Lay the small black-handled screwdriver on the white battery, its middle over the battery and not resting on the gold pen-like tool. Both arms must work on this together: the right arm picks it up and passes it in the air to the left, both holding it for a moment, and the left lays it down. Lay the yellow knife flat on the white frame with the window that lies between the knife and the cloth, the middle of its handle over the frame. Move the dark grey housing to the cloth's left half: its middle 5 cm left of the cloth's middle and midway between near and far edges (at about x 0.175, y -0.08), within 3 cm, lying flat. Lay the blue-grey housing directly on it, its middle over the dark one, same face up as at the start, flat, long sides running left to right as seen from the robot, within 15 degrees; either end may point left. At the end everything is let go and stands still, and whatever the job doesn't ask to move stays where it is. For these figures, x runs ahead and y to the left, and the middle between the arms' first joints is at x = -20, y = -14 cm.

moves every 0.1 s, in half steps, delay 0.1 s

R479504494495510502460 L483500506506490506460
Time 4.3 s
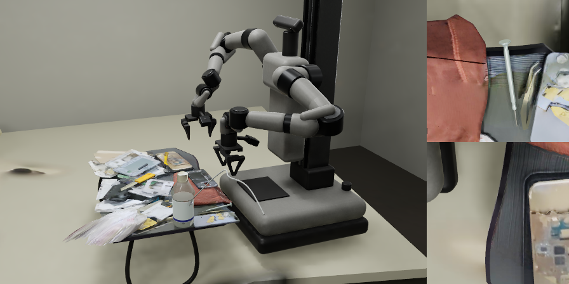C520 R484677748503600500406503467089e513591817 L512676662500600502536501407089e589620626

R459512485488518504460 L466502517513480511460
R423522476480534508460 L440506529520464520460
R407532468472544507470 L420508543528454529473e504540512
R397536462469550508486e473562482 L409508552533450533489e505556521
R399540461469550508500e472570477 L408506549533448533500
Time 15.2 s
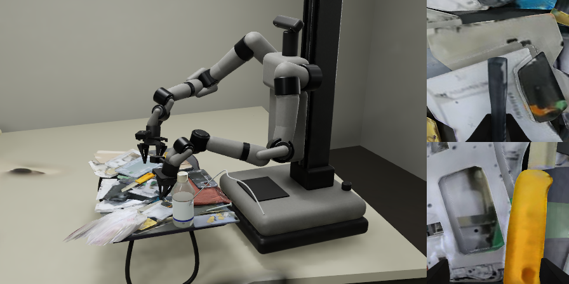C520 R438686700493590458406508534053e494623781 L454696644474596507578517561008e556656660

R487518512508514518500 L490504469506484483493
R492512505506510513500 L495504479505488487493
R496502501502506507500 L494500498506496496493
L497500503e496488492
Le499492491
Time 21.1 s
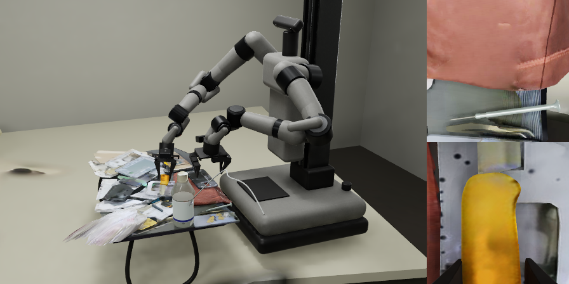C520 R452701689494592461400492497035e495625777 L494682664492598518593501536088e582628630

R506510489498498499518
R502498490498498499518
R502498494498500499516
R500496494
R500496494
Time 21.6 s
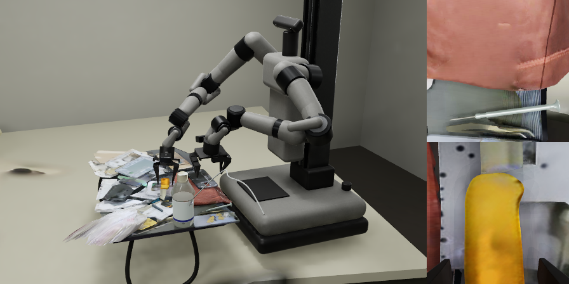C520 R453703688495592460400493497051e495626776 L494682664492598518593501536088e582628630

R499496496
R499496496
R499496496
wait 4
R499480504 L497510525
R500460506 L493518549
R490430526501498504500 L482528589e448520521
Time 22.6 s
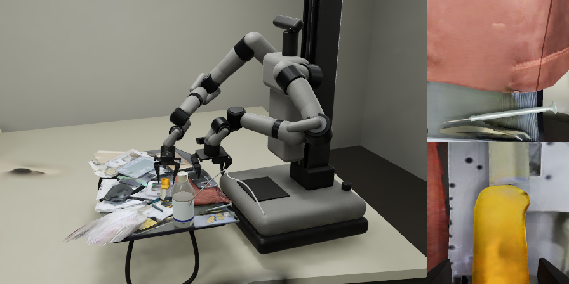C520 R455699686496591459400493495051e495624779 L496686668495598517593499536088e579630632

R475412551503498510500 L470530612505500504500e428528533
R458432587503494520500 L465532626505502504500
R451462612503490527500 L460530628504502506500
R446484631505490532477 L465526619504502506500
R444488635505490534477 L472524607505502504500
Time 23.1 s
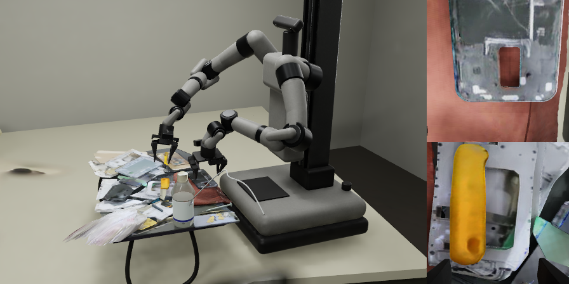C520 R447685704482589458404475488040e497612794 L491698697495598520594497535088e565639641

R446480625503488533488 L476514572
R446480625503490533500 L481506553
R450484625504490531500 L487498525
R454484621504490531500 L491496512
R459488606503492527500 L494494504
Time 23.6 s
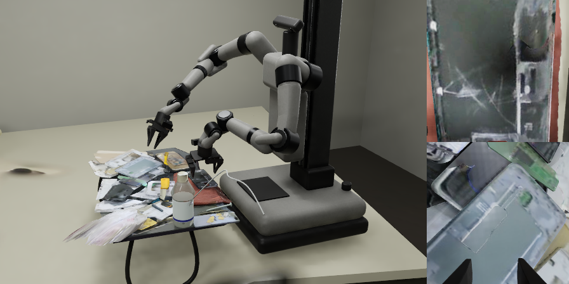C520 R435678731462580453418448477027e505601811 L489701707494598521594498535088e558644649

R465490591503494522500 L494494504
R474492565503496514500 L494494504
R480494548503498510500 L494494504
R489496524500498506500 L494494504
R494500517 L497496503
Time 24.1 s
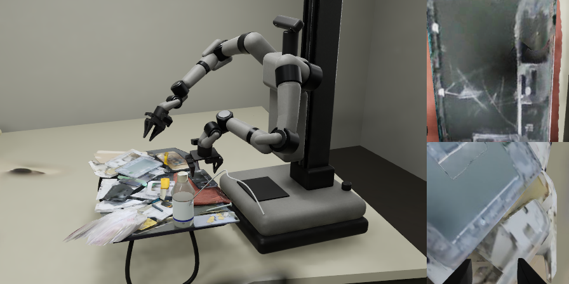C520 R430677744455575452426439473027e510597817 L488701707494598521594498535088e558644649

R496500511 L497496501
R494498511
R494498511
R496498511
R497500508
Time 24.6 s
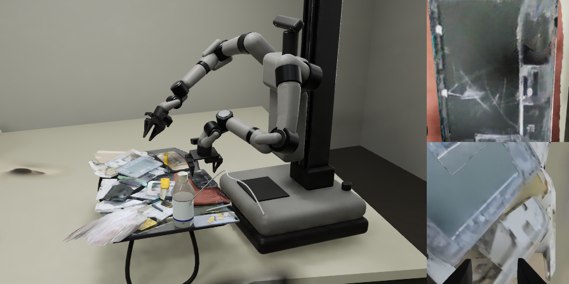C520 R429677745455575452426438473027e510597817 L488700708494598521594499535088e558644649

R499500504
hold
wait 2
L495512507502498501500
L490524516503496503500
L494530517
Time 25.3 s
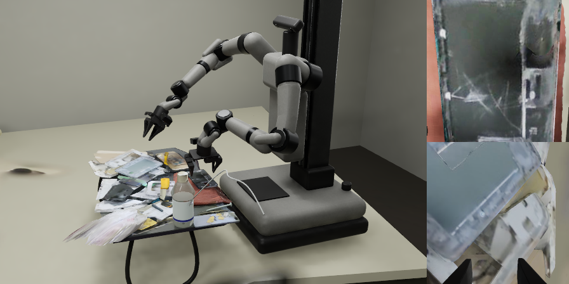C520 R429677745454575452426438473027e511597817 L487701708492597521593500536088e557645650

L500528513
L498520506
L498518506
L501514503
L502508501
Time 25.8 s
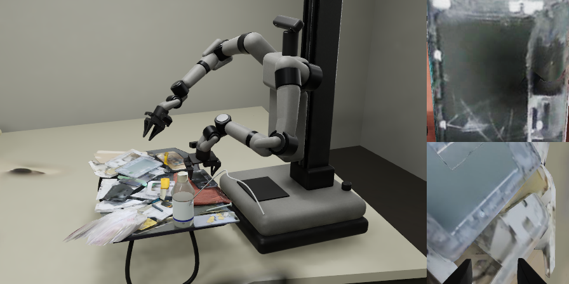C520 R429677745454575452426438473027e511597817 L486706711492597522593500536088e558648653

L500504500
L502504501
L502504501
L502504501
L502504501
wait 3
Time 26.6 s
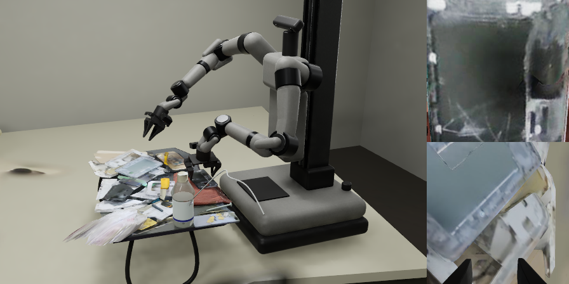C520 R429677745454575452426438473027e511597817 L486707711492597522593500536089e558649653

hold
L500502500
L498504499
L498504499500500500471
L500502500500500500471
L499500502502500501481
L499500502502500501481
L502500501500500500482
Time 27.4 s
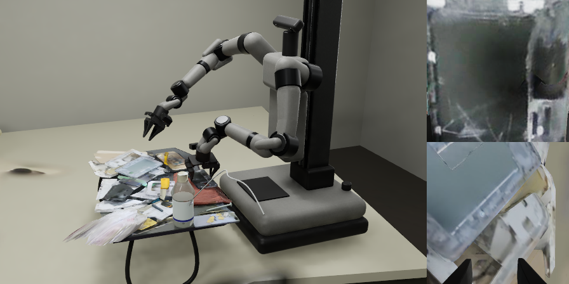C520 R429677745454575452426438473027e511597817 L486707710491597522593500537079e558648653

L504478501
L500458500
L498452465
L496460424500504500490
R508514501501496509500 L501484387
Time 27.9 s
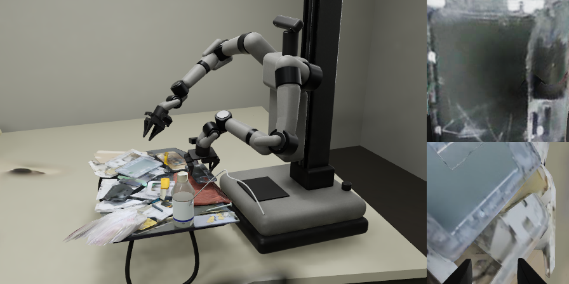C520 R429677745454575452426438473027e511598818 L485700705491597523593500536079e560645649

R519528501500494517500 L503496380496502499490
R544558503501488526500 L508512403499504497490
R559576500501484532500 L514528422500504494490
R556576503502486530500 L514536462
R546564502501488528500 L511542483
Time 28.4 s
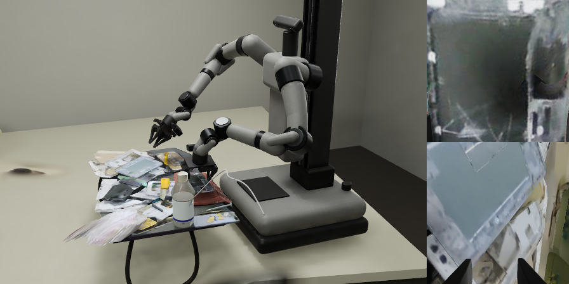C520 R438689747442562447448422466027e512603818 L484701683491597522594501534079e568641641

R528542499499492521500 L506532500
R520530497500494513500 L504526499
R512518496 L501510504502500501514
R504508495 L501504504502500501512
R501504496 L501500504500500500509
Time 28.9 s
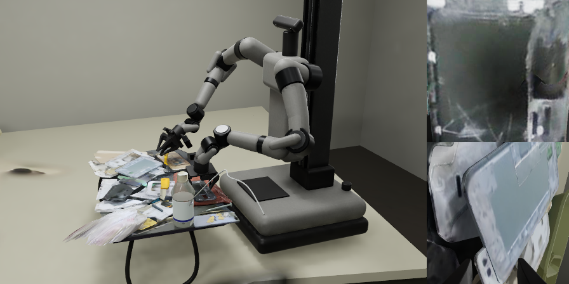C520 R441694747437554444460416463027e513608818 L485707682493597522594499534087e569642641

R501504496
R501504496
R501504496
R501504496
R503504499
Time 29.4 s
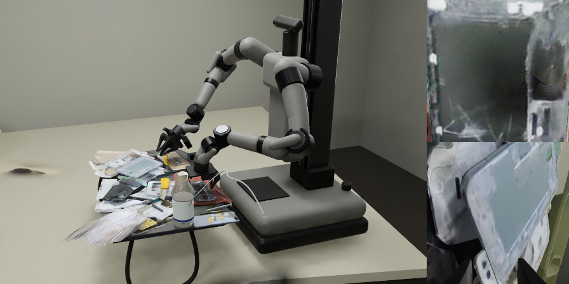C520 R441694747437554444460416464027e513609818 L485707683493597522594499534088e569643641

hold
hold
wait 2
R500510489 L500478500
R501522481 L500456500
R499528472 L506420483512502507500
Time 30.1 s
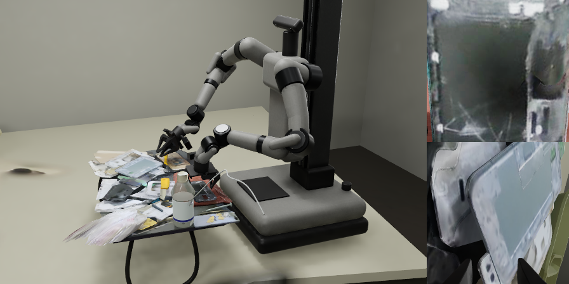C520 R442697745437555444460416463027e512611817 L485703683492597523594500534088e572641640

R497526473 L515402459524502511500
R489518479e502536494 L530406430534498512500
R485512484e503534497 L549422437543500509500
R490514486 L550442446538502507500
R495518483 L543456458532502505500e567474484
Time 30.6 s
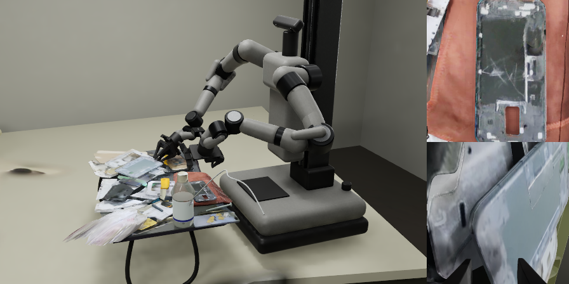C520 R439701741437554444460416464027e512618815 L487675668477584550593504536088e586636633

R490512486 L533472480525502503500e545476489
R486500486 L522484480515500501500
R491498488 L511496487506500500500
R496498494e505510504 L508504496
Re505508504 L506506502
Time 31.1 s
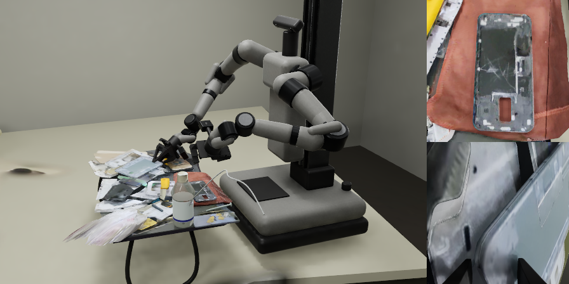C520 R437703739437554445460416464027e511621814 L491670665475576560594503535088e594633632

R503500497 L506504502
R508504501 L506504502
R506502500 L504504499
L504502501
hold
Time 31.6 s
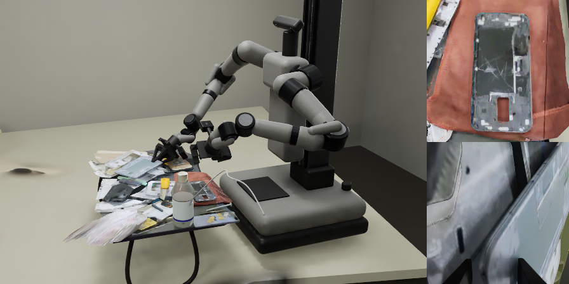C520 R437703738437554444460416464027e511622814 L492670665476576560594502535088e595633631

hold
hold
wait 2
R500498500500502500489
R500494500498502499489
R496480499494500506489
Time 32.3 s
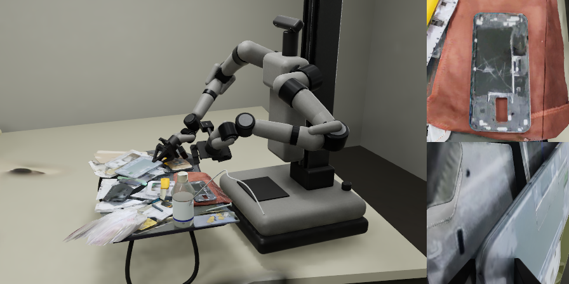C520 R437702737438554444460416464020e512622814 L492670665476576560594502535088e595633631

R493470502489502513493
R491460501482502519492
R494458498480502520494e519520513
R496452499482502519495e521518518
R503454499486500516500
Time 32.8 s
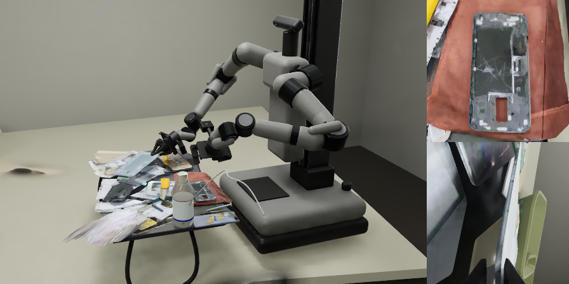C520 R435692736431538439471407475008e513622816 L492670665476576560594502535088e595633631

R511436498493496508494
R515408493496492505494
R541420468499474504494e511454528
R567460450501460503494e512480519
R597500439503452499494
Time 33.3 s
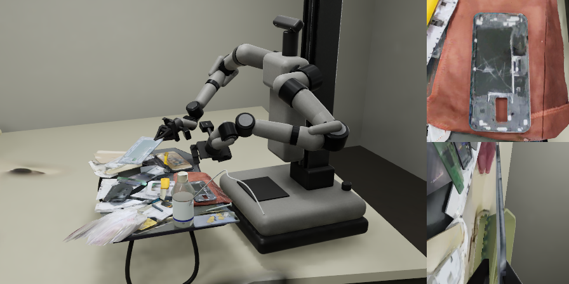C520 R441674731438530427481404478007e516615821 L492670665476576560594502535088e595633631

R605514438501452496494
R593504438500452500494
R590506435499452502494
R589512430497452501494
R589520432498454499494e499560478
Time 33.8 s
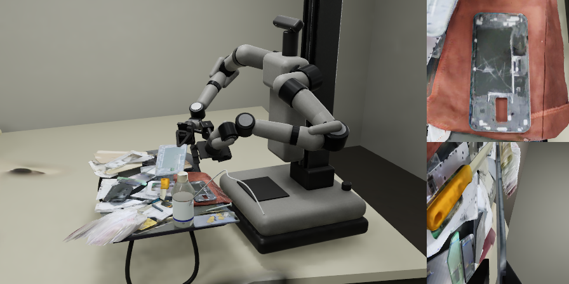C520 R470678714480532407493405469006e516619820 L492670665476576560594502535088e595633631

R578520439498458499494e500564477
R569518444496464499494
R551514459498476499494
R532508471498484499494
R514502486498492499494
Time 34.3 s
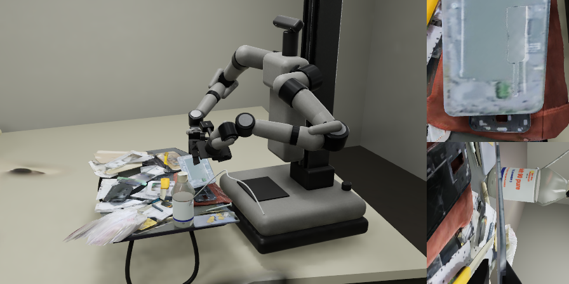C520 R485682703507532405501405468006e515629815 L492670665476576560594502535088e595633631

R501500492e505516498
R498498495e506512500
R500498494
R505496493
R505496493
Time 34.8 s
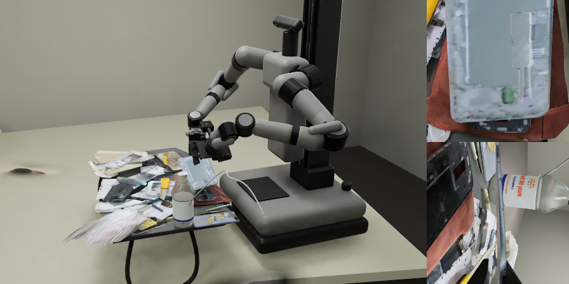C520 R485682703508532406502405468006e515631815 L492670665476576560594502535088e595633631

R501498496
hold
hold
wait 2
R499510496499502502495
R498520493
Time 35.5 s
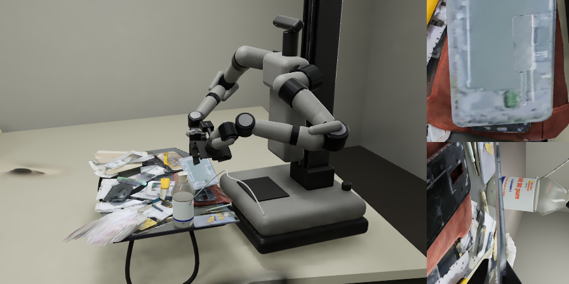C520 R486683702508532406503405468006e516632814 L492670665476576560594502535088e595633631

R499536491
R499544491
R500536494e520544486
R501524496e521538490
R501528503501502498514
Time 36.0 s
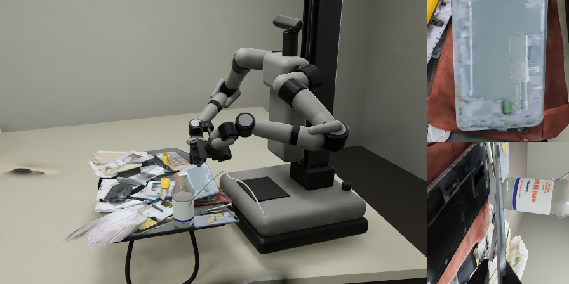C520 R484691700506531405503405469006e518639811 L492670665476576560594502535088e595633631

R504534506504500499505
R501536509509500499507
R500532506513500500500
R501528504515500501500e509512499
R501526503515500501500e509510499
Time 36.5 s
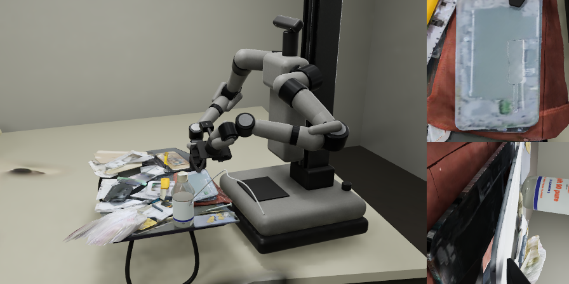C520 R485699702506539408503408461014e519642810 L492670665476576560594502535088e595633631

R504514501509500499500
R504502499
hold
hold
hold
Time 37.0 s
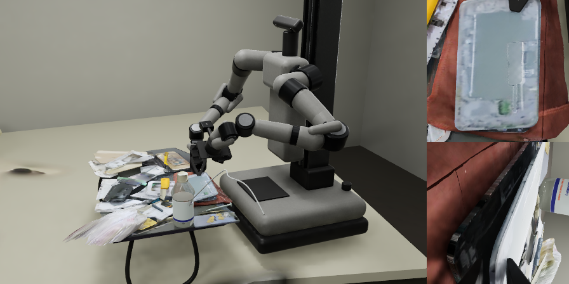C520 R485701702506543410503409458014e520643810 L492670665476576560594502535088e595633631

hold
R499504504508498501506
R498506506516498502506
R497504509525498503506
R495506513531500503500
R492508516535502504500
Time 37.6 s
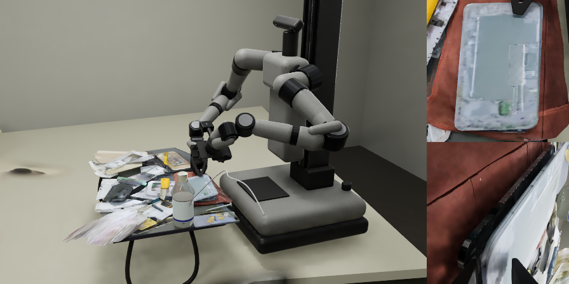C520 R486703703507554416504416446020e519641810 L492670665476576560594502535088e595633631

R492506516535502504500
R492500523518500502500
R491494531
R492476540
R494454540
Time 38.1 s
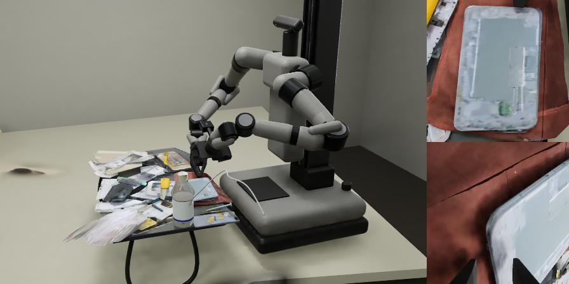C520 R486703708506569428505428431021e516634813 L492670665476576560594502535088e595633631

R490440535
R487442536
R490456528499502502529
R490470522499502502529
R491484512499502502516
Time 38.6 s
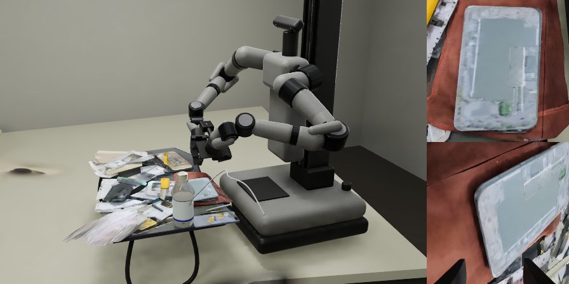C520 R486692715507569428505428431041e516623820 L492670665476576560594502535088e595633631

R492490504
R492494499
R492494499
R492494499
R492494499
R494496500
